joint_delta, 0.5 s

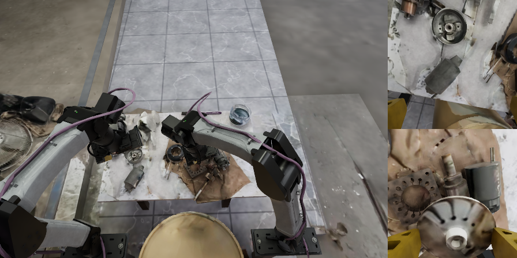R joints 51 114 94 -73 17 38, 268 -57 107, 20 -24 -95, 20 -94 28, 60. L joints -21 80 73 -70 0 -41, 259 209 181, 21 -8 -97, 33 -93 15, 91. Camera -122 -24 846, 57 0 -82, -3 -100 -2

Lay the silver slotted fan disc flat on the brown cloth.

R440561565536467465459 L500500500500500500499
